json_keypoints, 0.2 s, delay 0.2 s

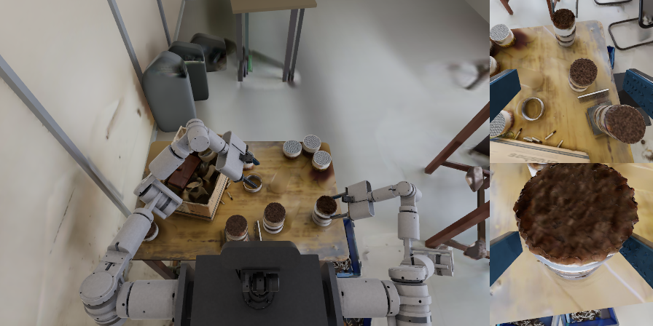R 439 -373 131, 9 67 -74, 99 -13 0, 88. L 459 -8 405, -8 -62 -78, -99 13 -1, 94. Camera -121 28 1362, 55 0 -84, -1 -100 -1
{"right": {"points": [428.0, -453.0, 220.1, 385.0, -365.8, 131.3, 492.2, -380.0, 131.3]}, "left": {"points": [468.3, 65.5, 498.9, 402.7, -0.7, 404.3, 515.4, -15.9, 405.2]}}

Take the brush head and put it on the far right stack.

{"right": {"points": [426.8, -452.9, 217.5, 381.2, -365.4, 128.6, 494.2, -380.4, 129.0]}, "left": {"points": [468.3, 65.3, 498.9, 402.5, -0.9, 404.3, 515.5, -16.1, 405.2]}}
